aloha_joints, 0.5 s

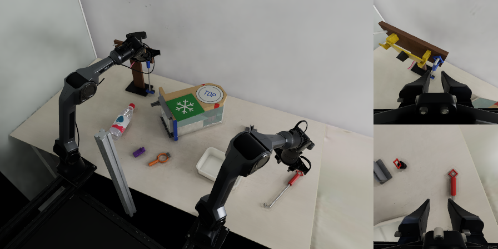R joints -33 106 -72 9 50 -14, 337 -493 93, 21 -4 -98, -41 -91 -6, 40. L joints -10 115 -111 30 58 -55, 530 241 269, 65 26 -71, 46 -88 10, 25. Camera -352 -370 993, 60 27 -75, 41 -91 0
[-0.170, 2.007, -1.944, 0.527, 1.016, -0.952, 0.25, -0.584, 1.850, -1.251, 0.152, 0.864, -0.236, 0.40]

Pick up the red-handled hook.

[-0.170, 2.007, -1.944, 0.522, 1.020, -0.952, 0.25, -0.655, 1.936, -1.377, 0.100, 0.963, -0.294, 0.40]
